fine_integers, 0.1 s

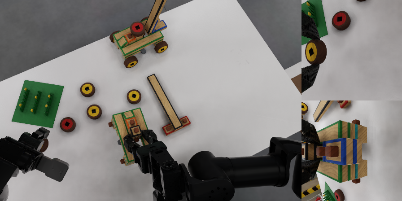R 409 -44 108, 71 8 -70, 10 97 22, 31. L 516 245 70, 29 -1 -96, -58 79 -18, 51. Camera 221 -8 1004, 28 -13 -95, -43 -90 0
40863,-4357,10818,2318,23420,2075,3100,51587,24475,6972,-9246,27083,-1496,5144

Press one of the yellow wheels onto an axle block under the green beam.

43109,-6407,10452,4031,23129,3300,0,48051,19050,8777,-11151,27802,-4358,1063
